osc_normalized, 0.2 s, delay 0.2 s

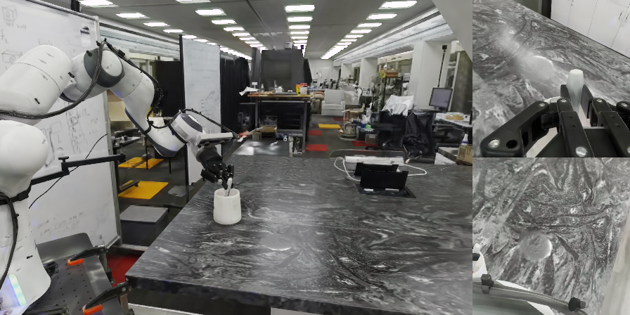R 621 56 140, -6 -90 -44, -100 5 4, 19. Camera 54 -767 514, 57 78 -27, 81 -59 0

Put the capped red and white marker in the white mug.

[0.000, 0.000, 0.000, -0.004, 0.004, -0.008, 1.00]
